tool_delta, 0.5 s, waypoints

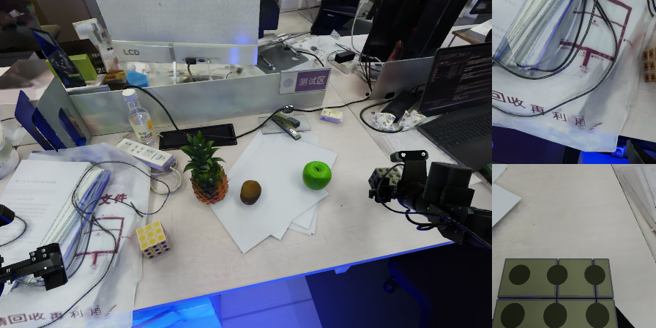R 371 530 389, -3 60 80, 100 0 3, 57. L -349 418 118, -15 91 39, 93 0 36, 87. Camera 603, 0 76 65, 100 0 0

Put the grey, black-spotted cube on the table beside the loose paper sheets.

R437503475499500501488 L500500500500500500501
